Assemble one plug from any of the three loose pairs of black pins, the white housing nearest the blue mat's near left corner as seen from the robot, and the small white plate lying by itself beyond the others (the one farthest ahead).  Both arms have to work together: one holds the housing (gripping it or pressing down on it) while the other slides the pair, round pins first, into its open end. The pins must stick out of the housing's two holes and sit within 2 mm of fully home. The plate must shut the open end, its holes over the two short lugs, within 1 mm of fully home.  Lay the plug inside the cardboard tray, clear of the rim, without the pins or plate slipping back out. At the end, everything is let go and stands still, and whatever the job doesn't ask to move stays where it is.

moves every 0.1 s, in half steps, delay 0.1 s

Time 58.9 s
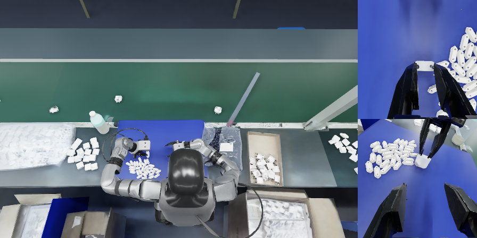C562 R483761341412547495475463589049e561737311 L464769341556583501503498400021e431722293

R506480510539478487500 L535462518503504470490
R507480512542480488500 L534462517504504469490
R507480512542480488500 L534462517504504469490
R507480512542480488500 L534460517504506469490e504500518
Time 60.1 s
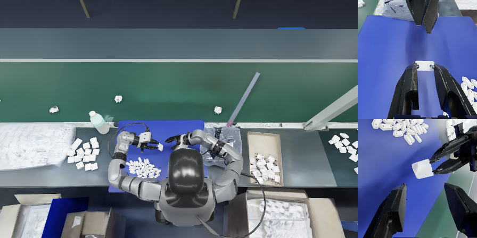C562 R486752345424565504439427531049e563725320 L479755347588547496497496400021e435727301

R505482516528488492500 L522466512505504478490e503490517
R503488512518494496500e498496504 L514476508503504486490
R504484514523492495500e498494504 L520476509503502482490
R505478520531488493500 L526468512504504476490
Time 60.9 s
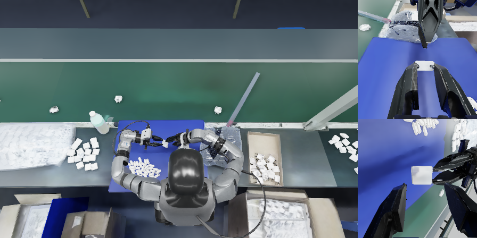C562 R487750346428568509432427507049e563722321 L484750349594533494495495400021e438729304

R501492513 L505484504507502496490
R501492513 L505484504507502496490
R502492511 L503486505505500497490
R501494509 L502490503
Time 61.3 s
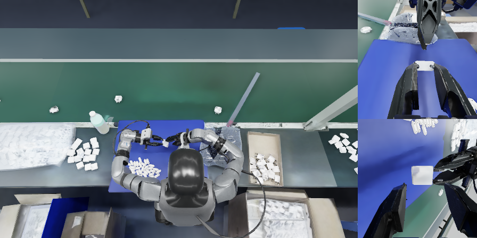C562 R487749347427568510432427507049e563722322 L484749349595532494495497400021e438728304

R500496504 L501494502
hold
hold
hold
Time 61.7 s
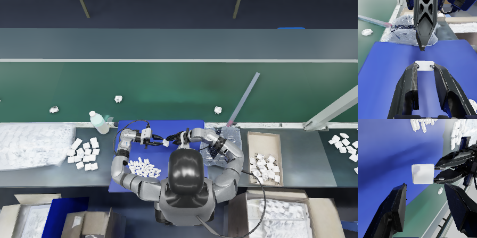C562 R487749348427568511433427507049e563722322 L484748349595532494495498400021e437728304

hold
R490508499
R484516501498496501500
R482522502500494500500
R491520501
R492516498
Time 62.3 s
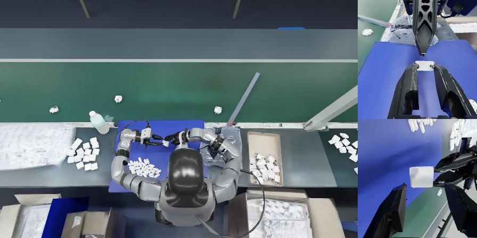C562 R484751348426567509433426506049e560723322 L484748349595532494495498400021e437728304

R490514499
R486516500
R487516501
R491512501
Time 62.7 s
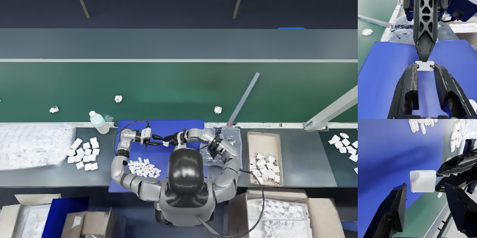C562 R482753348426567509433426506049e559723323 L484748349595532494495498400021e437728304

R496510500
R497508499
R496506498
R498506497
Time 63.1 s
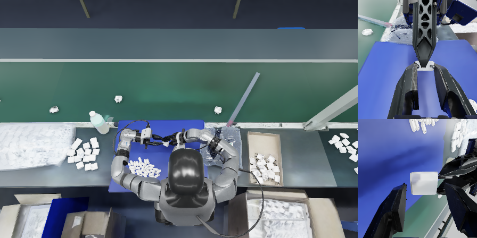C562 R482753348427567509433426506049e558724323 L484748349595532494495498400021e437728304

R499504498500500500465
R499504498500498500465
R499504498500498500477
R501504497500500500484
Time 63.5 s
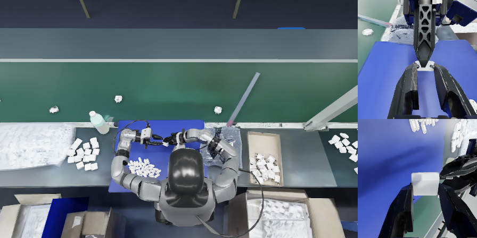C562 R482753348426567509433426506031e558724323 L484748349595532495495498400021e437728304

R501504497500500500484
R500504496500500500484
R501504497
hold
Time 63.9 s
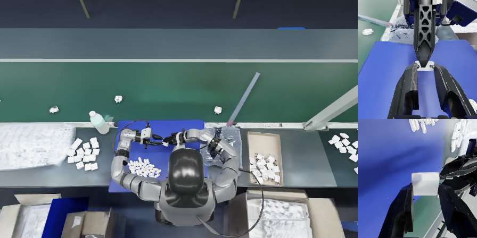C562 R482753348426567509433426505031e558723323 L484748349595532495495498400021e437728304

R501502497502496496490
R501502497505494492490
R502502499507492489490
R502502499507492489490
R500502500502498496490
R499502498496504505490
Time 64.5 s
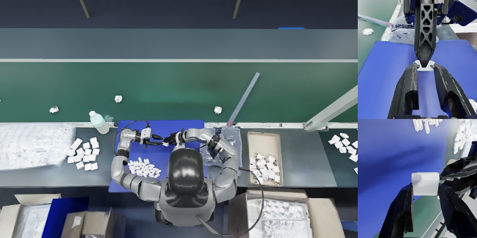C562 R482754348429569509430428502031e558723323 L484748349595532495495498400021e437728304

R499502498488510515490
R499500498482516520490
R500498500486512516490
R500496500494506506490
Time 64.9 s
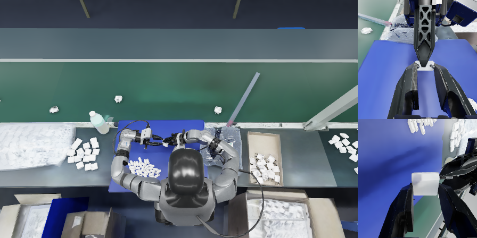C562 R482754347424564509437423510031e558725322 L484749349594533493494497400021e437728304

R500496504502498496490 L500498504
R500498504508492490490 L500498504
R501498502508492490514
R500500500504496495511
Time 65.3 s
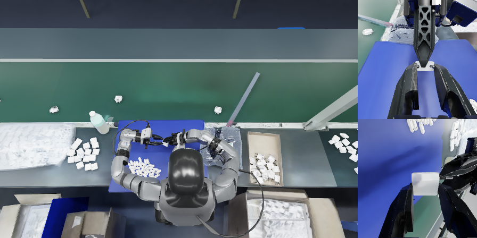C562 R482754348426566509434425507032e558724322 L484748350595532495495498400021e438728304

R499500498501498497509
R497496499 L498502497
R498496501 L498504497
R499494503 L498504497
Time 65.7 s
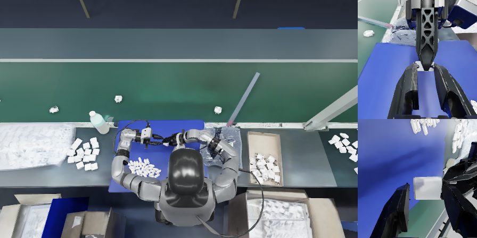C562 R482755348426567508433426506041e558724323 L484748350595531495495499400021e438728304

R499496503 L496504498
R499496503 L496504498
hold
hold
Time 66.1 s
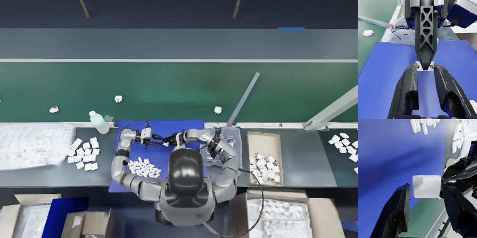C562 R482754348426567508433426506041e558724323 L484748349595532495495498400021e437728304

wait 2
R500498500499500503500
R500498500500500504500
R500498500500500504473
R500502500499500503473
R500502500501500502483
R500502500501500502484
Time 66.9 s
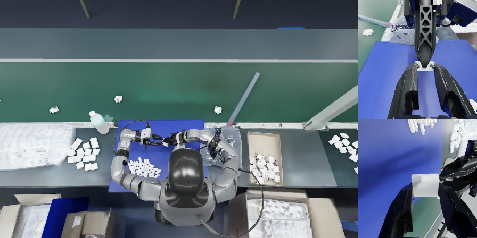C562 R482754348425566508434425506031e558724323 L484748349595532495495498400021e437728304

R500502500495506508484
R500502500488510512490
R500500500488510512490
R501498502491508508490
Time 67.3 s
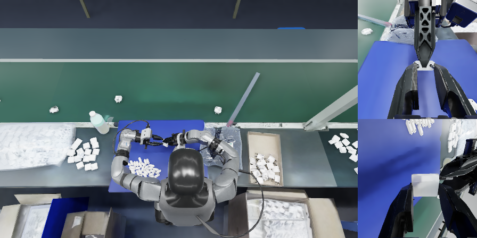C562 R481754347422562508438422510031e559725322 L484749349594532494494497400021e437728304

R499498503502500499490
R500498504510494489490 L502498503
R502500503517486482490 L502498503
R501500502521482477490
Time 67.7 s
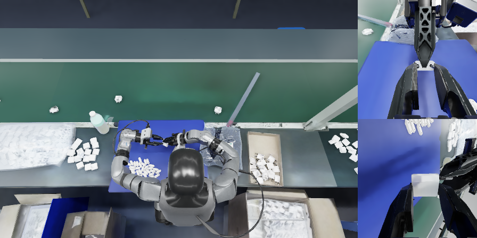C562 R482754348425565509435424506031e558725322 L484748350595532495495498400021e437728304

R500502500514488484490
R499502498506494491490
R498502497496502505490 L500502496
R498502497488508512490
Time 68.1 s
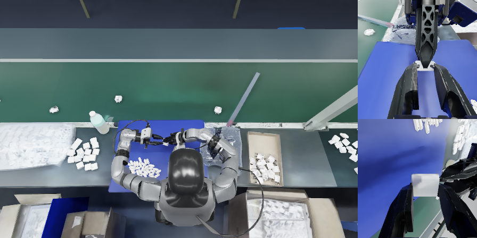C562 R482754348428569509431428499031e557723324 L484748350595532496496498400021e437728304

R499502498488508512514
R500500500494506506511
R500498500498502501509
hold
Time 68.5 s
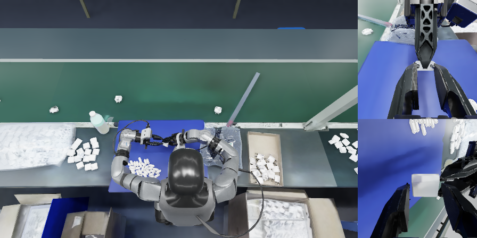C562 R482754348425566508435425505040e558724323 L484749349595532494495498400021e437728304

hold
hold
hold
hold
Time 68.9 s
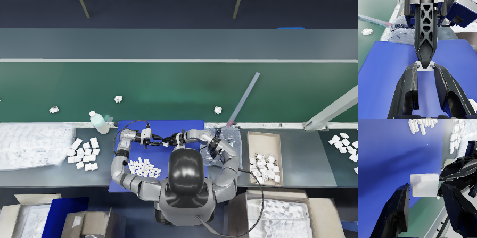C562 R482754348425566508435425505041e558724323 L484748349595532494495498400021e437728304

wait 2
R500502500501500502500
R498502501501500506500
R498502501503500505473
R500504500501500502473
R500502500500500500483
R499502498500500500484
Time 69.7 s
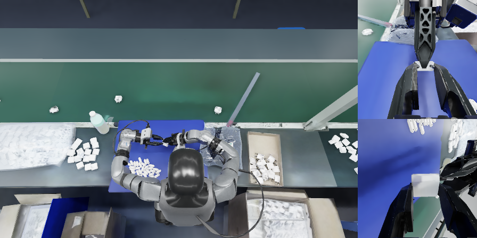C562 R481754348424564509436423505031e558725322 L484748349595532494495498400021e437728304

R500502500500500500484
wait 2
R500502500488510496490
R500502500477518493490
R499500498479516504490
R498500501487514517490
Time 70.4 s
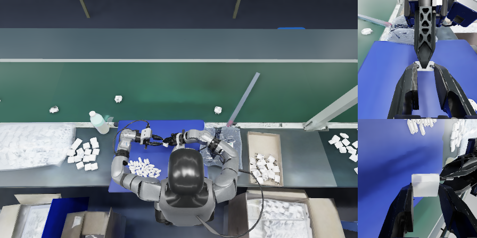C562 R481754347424565507436424514031e558725322 L484749349594532493494496400021e437728304

R499498503505498511490 L502498503
R501498506522486498490 L500496504
R500500504531476497490
R500502500534474502490
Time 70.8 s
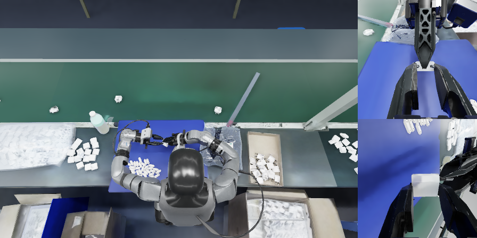C562 R481754348423563510438422505031e559725322 L484748350595532495496499400021e437728304

R501502497522482494490
R502504496513488480490
R501504494496500486490
R499504494481510500490
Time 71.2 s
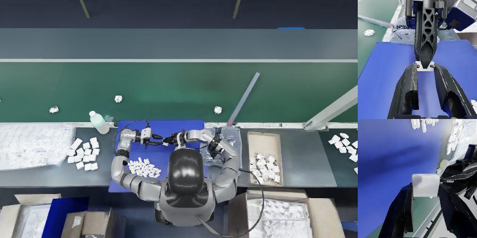C562 R481754348424565510435424495031e558724323 L484748349595532495495498400021e437728304

R499502494480512505490
R499502498486512504490
R500500500494506501514
R500500500496504500511
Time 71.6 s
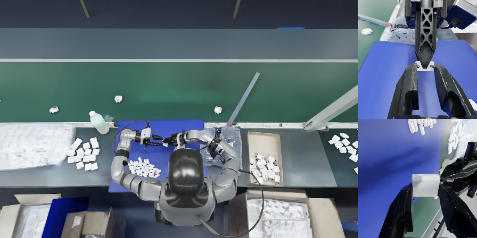C562 R481754348423564509436423503032e558725322 L484748349595532494495497400021e437728304

R500500500497502499509
hold
hold
hold
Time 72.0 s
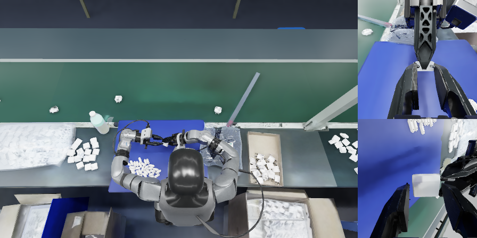C562 R481754348424564509436423505041e558725322 L484748349595532494495498400021e437728304

hold
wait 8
R500500500500500500473
R500500500500500500473
R500502500500500500483
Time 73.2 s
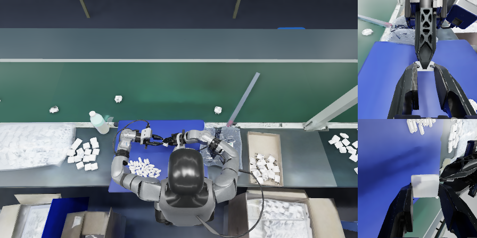C562 R481754348424564509436423505031e558725322 L484748349595532494495498400021e437728304

R500502500500500500484
R500502500500500500484
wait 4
L500502500500500500516
L500502500500502500516
L500500500500502500512
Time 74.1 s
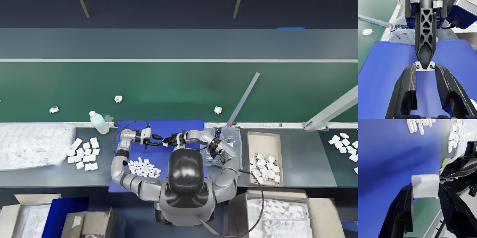C562 R481754348424564509436423505031e558725322 L484748350595532495495498400034e437728304

hold
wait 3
R507496500 L497502499500498500500
R512490500 L496500500500494500500
R529484501500504500490 L487496501500488500500
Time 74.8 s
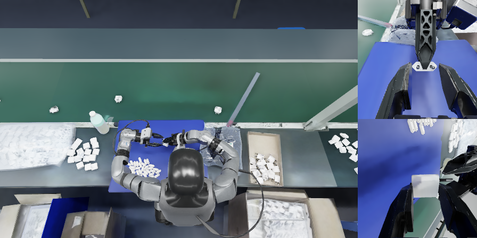C562 R482754348424564509436423505031e560725322 L484749349595532495495497400035e437728303

R542478503497508499490 L480490505502482499500
R560480510494520499490 L475486506502478499500
R569482516491530501490 L476484508502478499500e477476474
R552486515494524501490 L485486507502486499500
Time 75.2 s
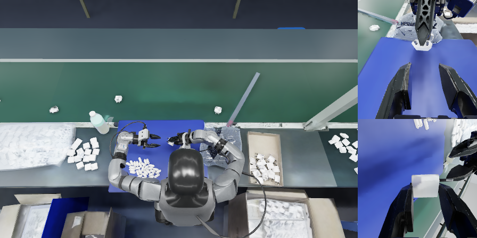C562 R493752350427566516436425516031e567724318 L479748350594534506507498400035e434726299

R553486517494526501490 L489488505501488497500
R561490519493530500490 L489492502501488497500
R558494518494528499490 L488492503501488497500
R557490519494528499490 L491490505503492498500
